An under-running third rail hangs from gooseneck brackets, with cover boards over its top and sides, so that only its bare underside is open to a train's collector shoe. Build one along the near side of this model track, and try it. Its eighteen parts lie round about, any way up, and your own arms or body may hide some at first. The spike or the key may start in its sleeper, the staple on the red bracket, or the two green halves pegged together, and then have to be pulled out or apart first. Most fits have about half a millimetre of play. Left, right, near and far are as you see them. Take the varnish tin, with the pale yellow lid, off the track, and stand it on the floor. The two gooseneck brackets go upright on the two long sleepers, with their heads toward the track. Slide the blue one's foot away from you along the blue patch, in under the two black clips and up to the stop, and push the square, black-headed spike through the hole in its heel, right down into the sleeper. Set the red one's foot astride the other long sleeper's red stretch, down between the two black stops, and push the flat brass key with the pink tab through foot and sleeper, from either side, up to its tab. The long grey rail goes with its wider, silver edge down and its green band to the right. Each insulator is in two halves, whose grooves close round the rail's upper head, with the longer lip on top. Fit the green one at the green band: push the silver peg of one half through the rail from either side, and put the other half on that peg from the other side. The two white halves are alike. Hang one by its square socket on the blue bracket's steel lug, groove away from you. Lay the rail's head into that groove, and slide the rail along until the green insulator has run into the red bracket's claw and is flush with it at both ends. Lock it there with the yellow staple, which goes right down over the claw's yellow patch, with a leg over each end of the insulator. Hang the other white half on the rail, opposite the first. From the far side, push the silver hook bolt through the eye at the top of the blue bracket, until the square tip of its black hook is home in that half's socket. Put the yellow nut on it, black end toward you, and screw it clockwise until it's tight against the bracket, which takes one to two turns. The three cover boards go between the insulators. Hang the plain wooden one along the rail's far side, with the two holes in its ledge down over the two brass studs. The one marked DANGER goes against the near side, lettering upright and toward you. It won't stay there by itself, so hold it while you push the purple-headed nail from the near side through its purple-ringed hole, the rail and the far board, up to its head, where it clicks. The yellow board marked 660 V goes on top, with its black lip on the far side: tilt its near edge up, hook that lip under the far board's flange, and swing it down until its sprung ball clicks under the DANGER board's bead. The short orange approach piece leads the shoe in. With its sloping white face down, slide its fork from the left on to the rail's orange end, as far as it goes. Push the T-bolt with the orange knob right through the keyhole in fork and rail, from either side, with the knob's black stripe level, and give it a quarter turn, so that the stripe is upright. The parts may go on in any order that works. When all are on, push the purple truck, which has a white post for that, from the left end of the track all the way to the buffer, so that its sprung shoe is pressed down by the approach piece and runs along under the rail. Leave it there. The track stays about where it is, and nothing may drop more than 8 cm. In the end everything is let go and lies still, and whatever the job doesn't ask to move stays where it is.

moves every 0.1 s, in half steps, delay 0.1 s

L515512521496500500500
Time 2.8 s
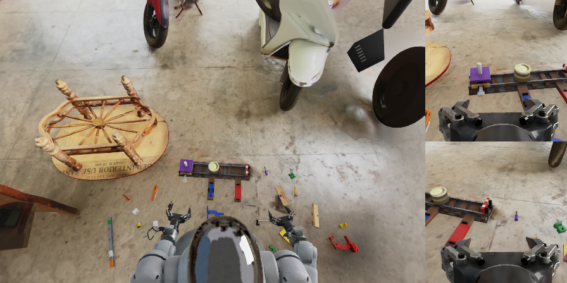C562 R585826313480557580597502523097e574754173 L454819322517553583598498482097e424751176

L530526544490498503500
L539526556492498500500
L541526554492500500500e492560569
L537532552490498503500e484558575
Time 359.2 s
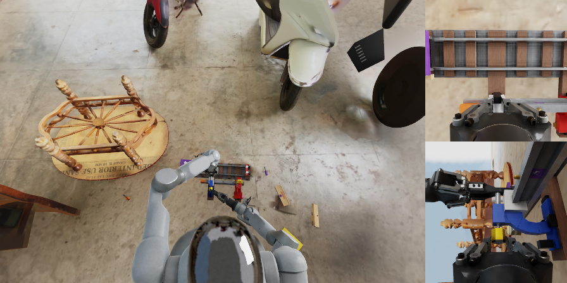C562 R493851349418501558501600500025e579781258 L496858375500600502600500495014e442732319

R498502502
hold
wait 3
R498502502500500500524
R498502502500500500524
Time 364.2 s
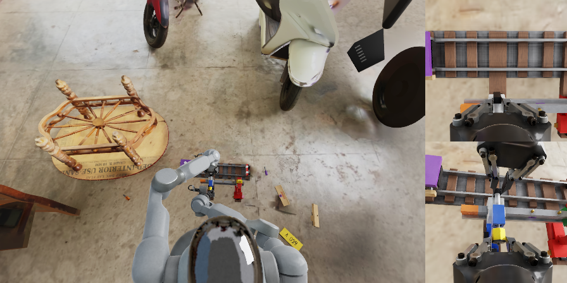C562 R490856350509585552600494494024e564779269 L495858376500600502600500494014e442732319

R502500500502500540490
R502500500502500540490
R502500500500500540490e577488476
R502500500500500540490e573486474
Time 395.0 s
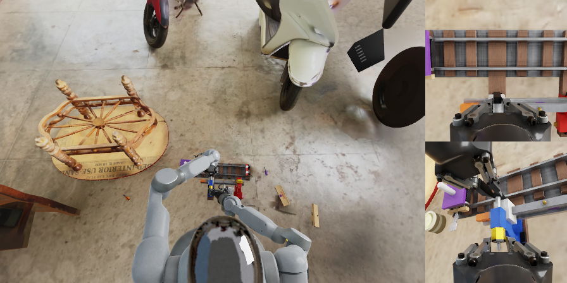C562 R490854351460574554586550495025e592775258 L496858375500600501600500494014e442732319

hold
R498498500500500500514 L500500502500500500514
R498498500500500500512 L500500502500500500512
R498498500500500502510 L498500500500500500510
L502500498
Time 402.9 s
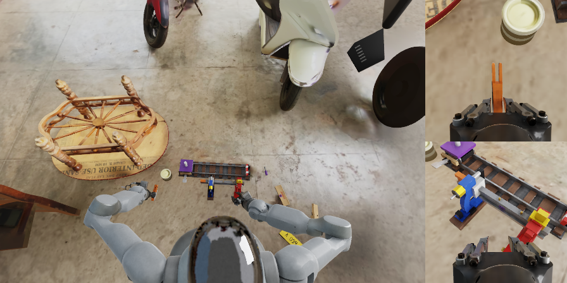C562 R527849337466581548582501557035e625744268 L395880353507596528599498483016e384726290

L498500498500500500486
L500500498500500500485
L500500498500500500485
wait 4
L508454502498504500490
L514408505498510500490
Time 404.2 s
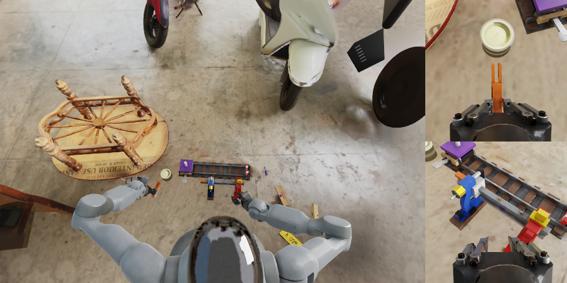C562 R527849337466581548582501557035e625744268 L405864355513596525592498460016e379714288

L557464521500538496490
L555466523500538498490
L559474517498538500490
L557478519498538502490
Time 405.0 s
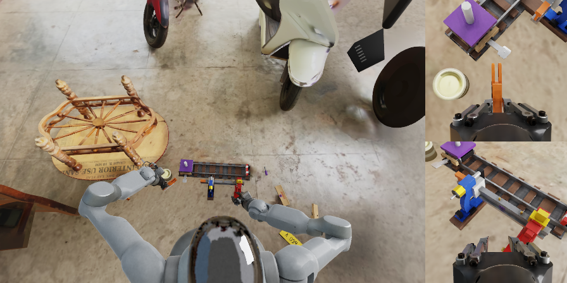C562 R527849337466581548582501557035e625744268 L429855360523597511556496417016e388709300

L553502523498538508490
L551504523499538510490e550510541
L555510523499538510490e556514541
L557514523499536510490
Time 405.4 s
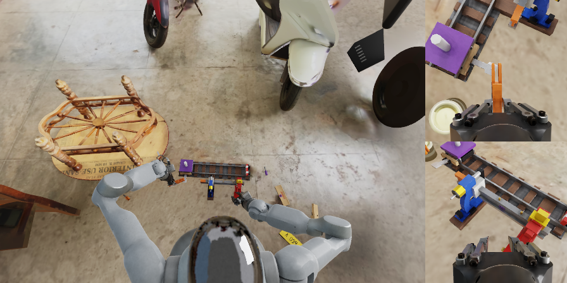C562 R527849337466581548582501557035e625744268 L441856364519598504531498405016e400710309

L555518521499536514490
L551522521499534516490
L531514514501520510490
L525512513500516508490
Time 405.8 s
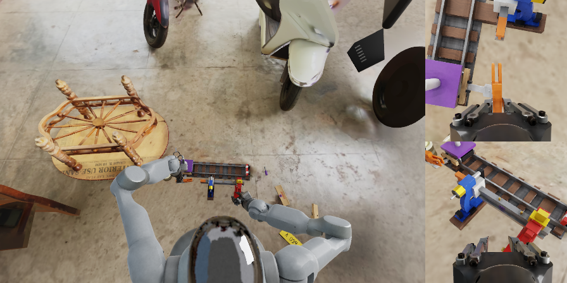C562 R527849337466581548582501557035e625744268 L453860366511599500509499400016e413713317

L521516513501520510490
L539516514500522508490
L522510509500512506490
L512508507500506504490
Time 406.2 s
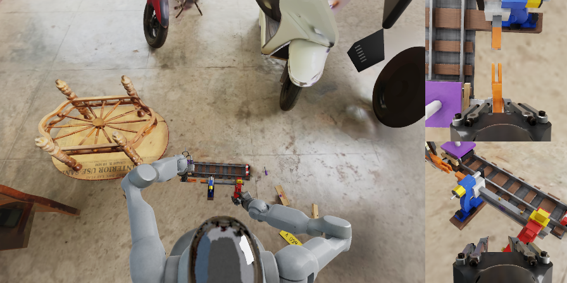C562 R527849337466581548582501557035e625744268 L457863368506600499497499400016e421715320

L512508503
L516508501500504502490
L514506501
L514506503e508514498
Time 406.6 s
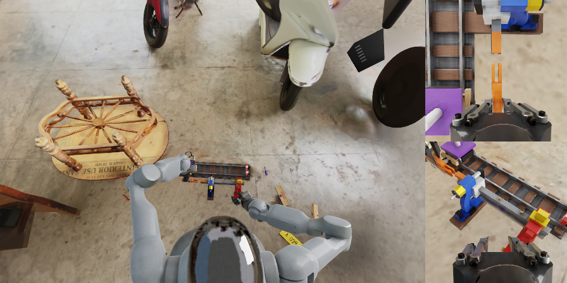C562 R527849337466581548582501557035e625744268 L460865368504600499494499400016e424717321

L512506503498502502490e506516498
L516506503
L512502505
L506500502
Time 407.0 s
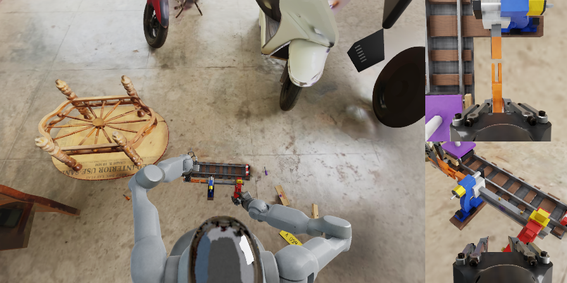C562 R527849337466581548582501557035e625744268 L462866368503600498493498400016e426719321

hold
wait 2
L506500500502502500490
L508500498
L510500495
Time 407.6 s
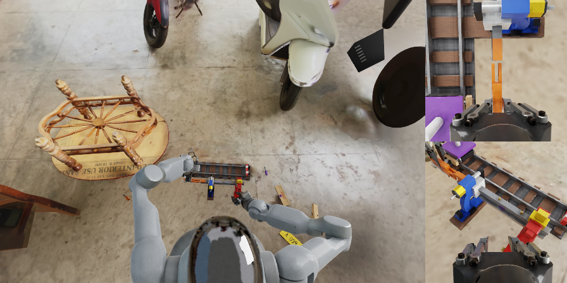C562 R527849337466581548582501557035e625744268 L463866368503600498493499400016e426720321

L508498500
L508498502
L510498501
L514498501
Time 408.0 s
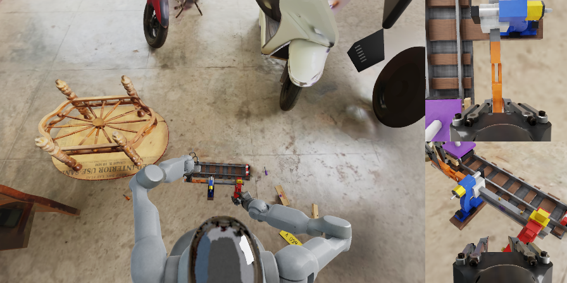C562 R527849337466581548582501557035e625744268 L464866367503600499493499400016e427720321

L518498501
L518498501
L518500499
L522500497
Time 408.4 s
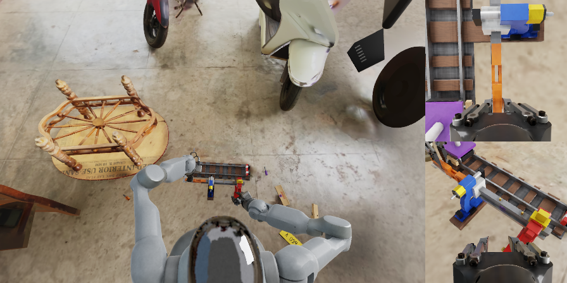C562 R527849337466581548582501557035e625744268 L465866368502600499493499400016e428720321

L522500497
L500500500500500500490
hold
L494500502
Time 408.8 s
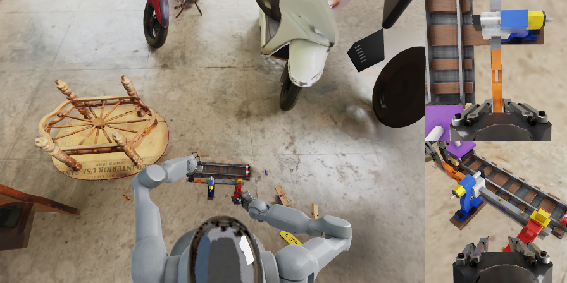C562 R527849337466581548582501557035e625744268 L466866368502600499493499400016e428720321

L496500502
L496500502
L500500498
L506500494
L508500492
L506500494
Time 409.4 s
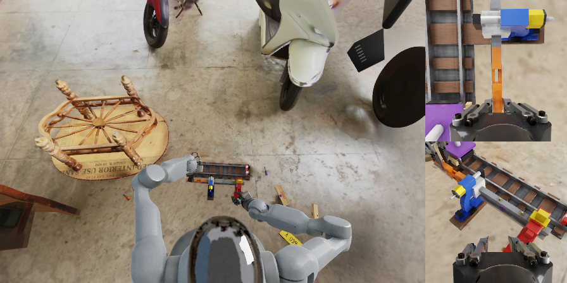C562 R527849337466581548582501557035e625744268 L466866367502600499493499400016e428720321

L504502498
L502500500
L502500504
L502498504
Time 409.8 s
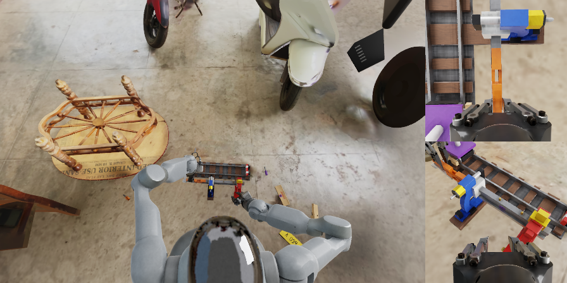C562 R527849337466581548582501557035e625744268 L467866368502600499493499400016e428720321

L502496504
L504496500
L504498498
L508498498
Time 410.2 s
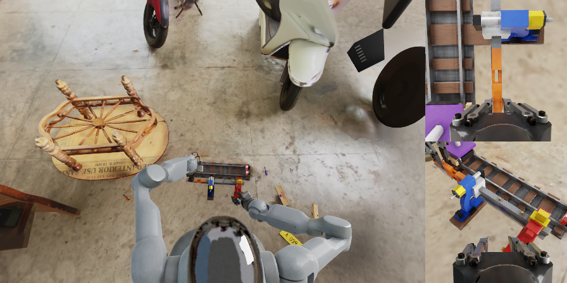C562 R527849337466581548582501557035e625744268 L467866368502600499493499400016e429720321

L514500497
L516500499
L520500499
L518500499
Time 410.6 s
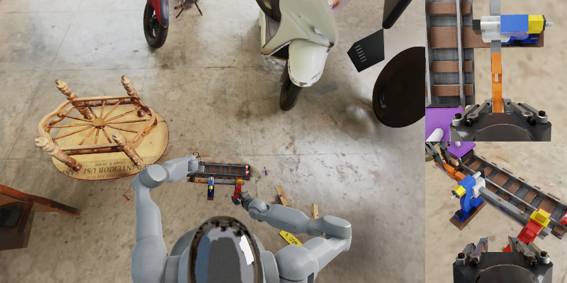C562 R527849337466581548582501557035e625744268 L469866367502600499493499400016e430720322

L518500499
L516500499
L516500499
L516500499e500510498
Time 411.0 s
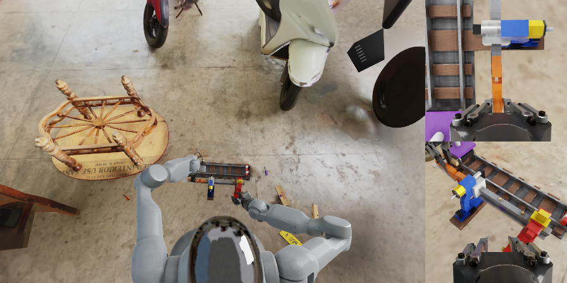C562 R527849337466581548582501557035e625744268 L470866367501600499493499400016e431720322

L518500497e500510496
L522500497
L522500497
L524500497
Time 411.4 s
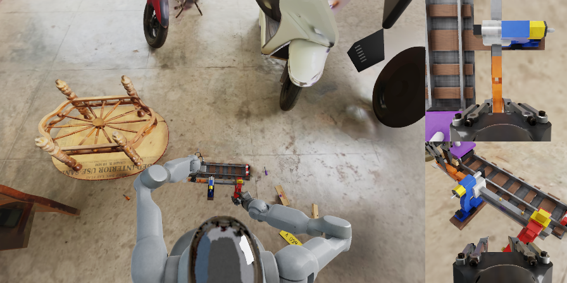C562 R527849337466581548582501557035e625744268 L470866367500600499494499400016e431721321

L526500497
L528500497
L524498497
L510498499
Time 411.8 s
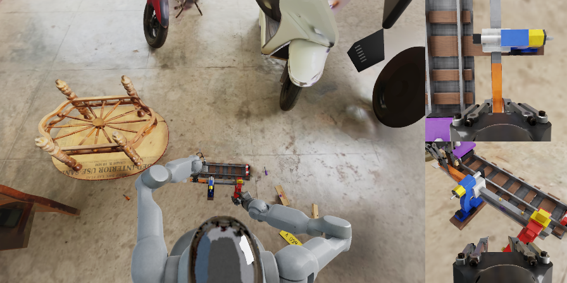C562 R527849337466581548582501557035e625744268 L473866367501600499493499400016e432722321

L510498499
L510498499
L510498499
L510498499
L510498499
L508498500
L508498500
L506500500
L504500500
L502500500
L500500500
L500500500500500500514
L500500500500500500510
L500500500500500500508
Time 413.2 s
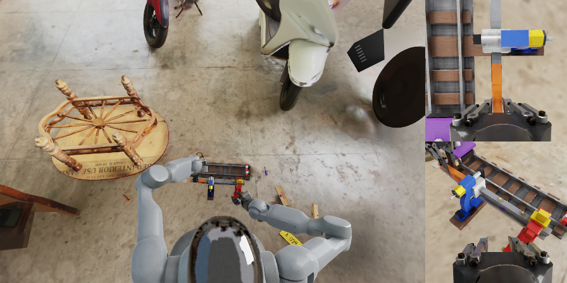C562 R527849337466581548582501557035e625744268 L475866367502600499493499400024e432722321

L490500501
L488500503
L488502503
L486502501
L486502501
L488502501
L488502501
L486502501
L486502501
L488502501
L488502501
L486502501
L488502501
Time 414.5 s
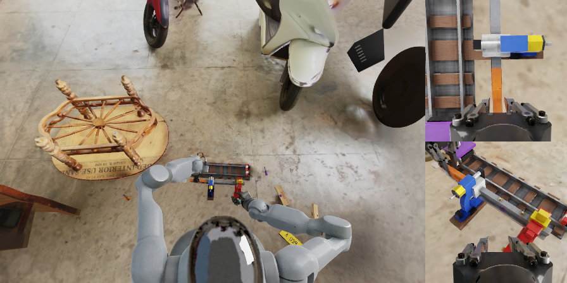C562 R527849337466581548582501557035e625744268 L475866367502600499493499400025e432722322

L490502501
L492502500
L492502500
L494500502
hold
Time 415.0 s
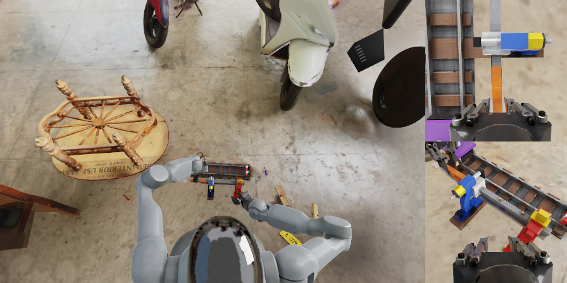C562 R527849337466581548582501557035e625744268 L474866367502600499493499400025e431721321

hold
hold
L486468495504492502500
L472434491508484500500
L463446484512474497500
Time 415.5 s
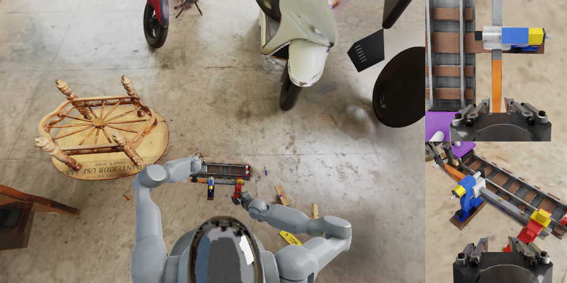C562 R527849337466581548582501557035e625744268 L469860368500600503500503400025e425719320

L459476476514468497500
L456492464512468497515
L454488470514468495515e432488470
L455488474516468495511e442484471
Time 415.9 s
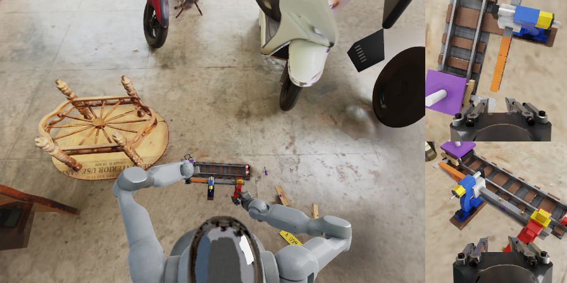C562 R527849337466581548582501557035e625744268 L458856365500599514525514404037e409714314

L449488475514468499500
L446490473514466499500
L451492475516466497500
L450494473514468497500
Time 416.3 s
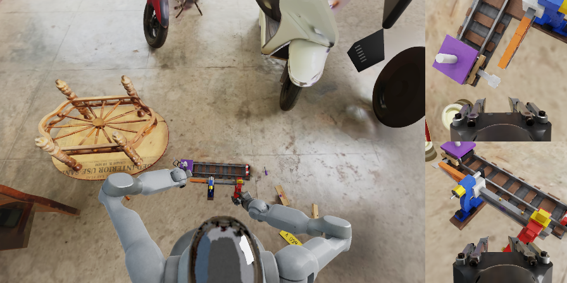C562 R527849337466581548582501557035e625744268 L445853363495596526548525416040e397713308

L451494475514468497500e464496470
L451494479516466497500e473490477
L445496479516466499500
L443500475514466499500
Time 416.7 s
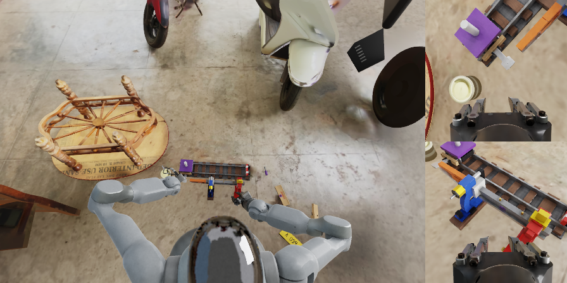C562 R527849337466581548582501557035e625744268 L432852360488593535568534435040e389714300

L447502475514466497500
L449502479516466497500e481504477
L447502479516466499500e485504479
L445504479514466499500
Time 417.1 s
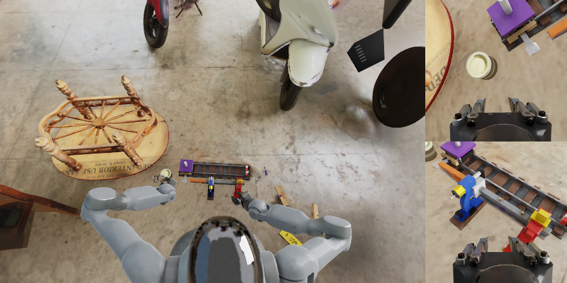C562 R527849337466581548582501557035e625744268 L420851356479588542582540458040e384716294

L443508479516466497500
L443512479516466499500
L443516477514464499500
L443518481516464499500
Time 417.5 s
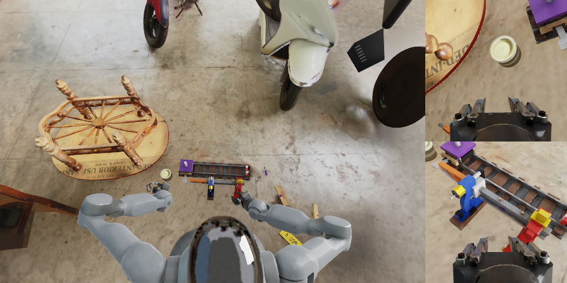C562 R527849337466581548582501557035e625744268 L407853352469584545590542485040e381720289

L439518483516466499500
L439524479516466499500e493532472
L437524481516464499500e497536472
L437528479516464499500
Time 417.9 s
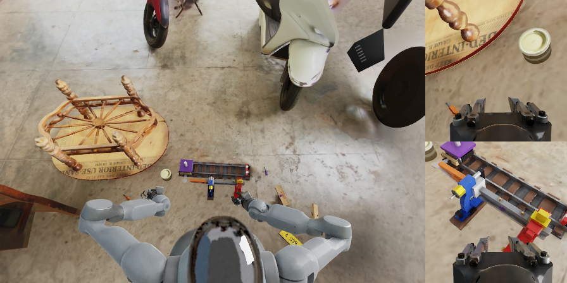C562 R527849337466581548582501557035e625744268 L394857349458579546590541513040e381725285

L437526483516464501500
L439530481514464501500
L443530485516466499500
L437530483516466499500
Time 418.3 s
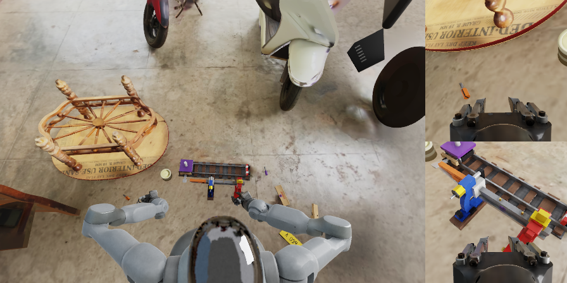C562 R527849337466581548582501557035e625744268 L380863345447573542583537541040e382732282

L439532481516464499500
L443532485516466499500e511540481
L453528488514474499500e511538481
L459522490510478501500
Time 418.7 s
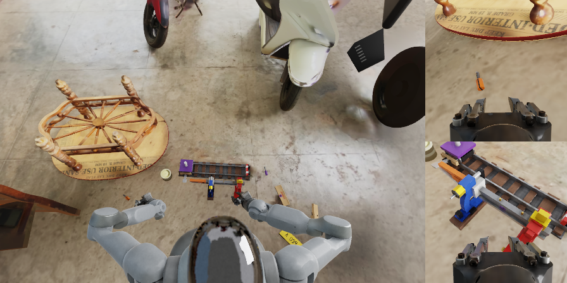C562 R527849337466581548582501557035e625744268 L368868341438569537572531562040e384738279

L480512495504488500500
L486510499504490500500
L482512495506488500500
L482512493506488500500
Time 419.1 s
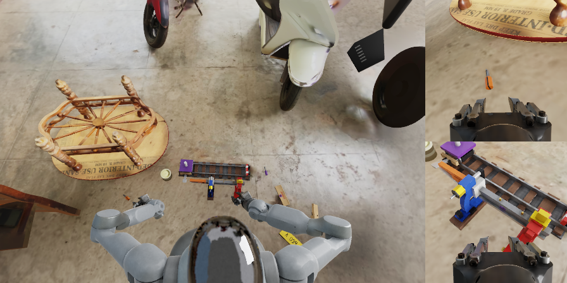C562 R527849337466581548582501557035e625744268 L363871339435568534566529570040e385741278

L488510495504490500500
L490508499504492500500
L492510498504494500500
L488508497504494500500e503514486
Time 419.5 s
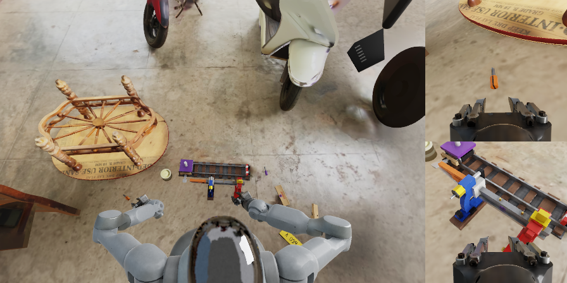C562 R527849337466581548582501557035e625744268 L360873338433567532561526574040e386743277

L490508497504492498500e503514486
L494506496502494498500
hold
hold
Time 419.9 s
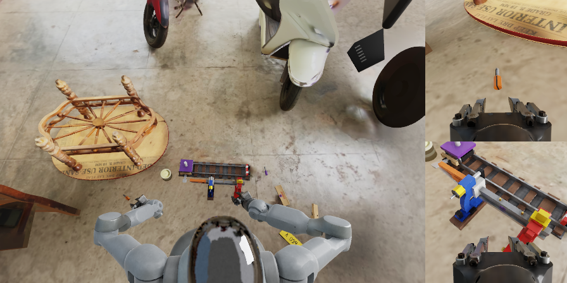C562 R527849337466581548582501557035e625744268 L358873338432567530559525577040e386745276

L504502500
hold
hold
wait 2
L481512515498500502486
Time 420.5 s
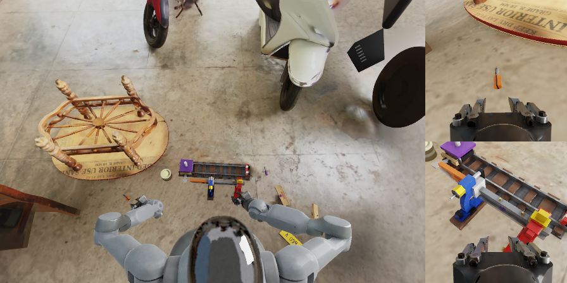C562 R527849337466581548582501557035e625744268 L359874338432567530559525577040e387746276

L465520526496500504486
L455518528496498506490
L459512522
L469510516
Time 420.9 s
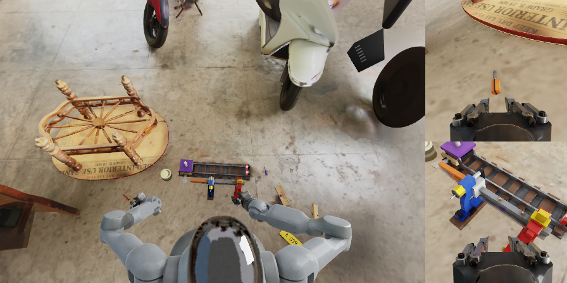C562 R527849337466581548582501557035e625744268 L353878343431567529559528576027e391749278

L472512509
L480512505
L484508503
L486508505
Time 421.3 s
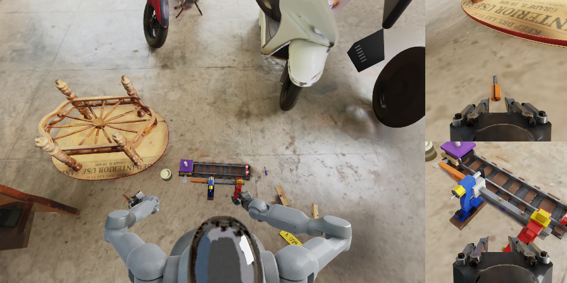C562 R527849337466581548582501557035e625744268 L349880344431566529558528576027e394751279

L486510503
L486508503
L488504501
L492502502
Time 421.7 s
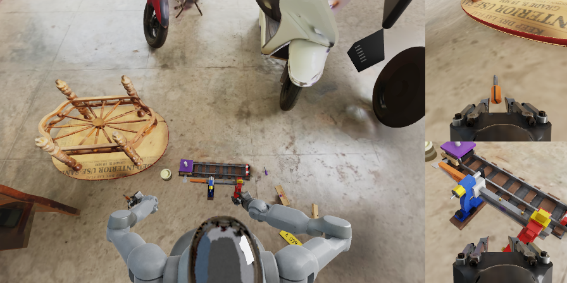C562 R527849337466581548582501557035e625744268 L347882345431566529558528576027e395753279

L496502502500500500474
L498502500500500500474
L498500498500500500483
L500500498498500500483
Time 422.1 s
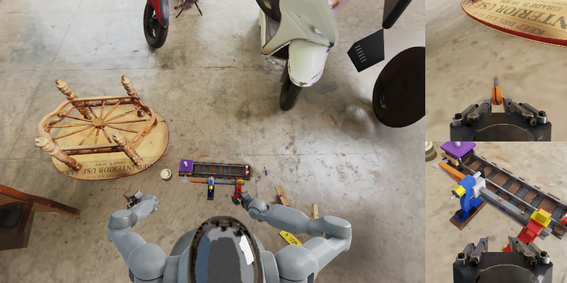C562 R527849337466581548582501557035e625744268 L347882345431566529558528576019e396753279

L500500500498500500483
hold
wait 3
L514458499502502496490
L526414501504504494490
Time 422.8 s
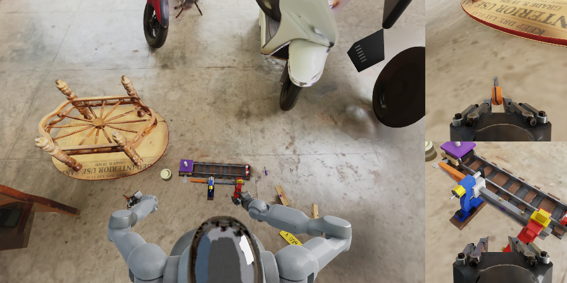C562 R527849337466581548582501557035e625744268 L348880344431567528558528576019e393750278

L552432507509508485490
L585480508511512477490
L594500501509514476490
L548496499505508486490e481492473
